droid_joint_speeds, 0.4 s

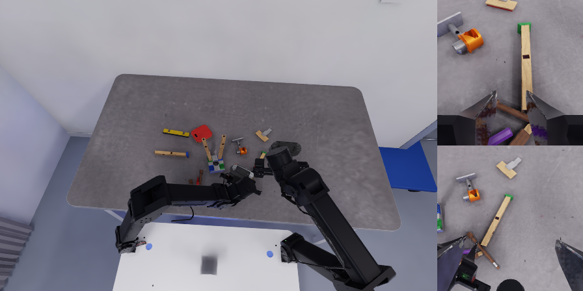R joints 33 60 71 -65 22 27, 247 -220 248, 63 -2 -77, -3 -100 1, 88. L joints -66 119 73 1 -33 -28, 283 -134 62, 73 -34 -59, -42 -91 1, 29. Camera -108 -41 973, 50 3 -86, 5 -100 0

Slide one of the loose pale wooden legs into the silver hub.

[0.00, 0.00, 0.00, 0.00, 0.00, 0.00, 0.00, 0.02, 0.23, 0.25, 0.00, 0.02, 0.03, 0.68]
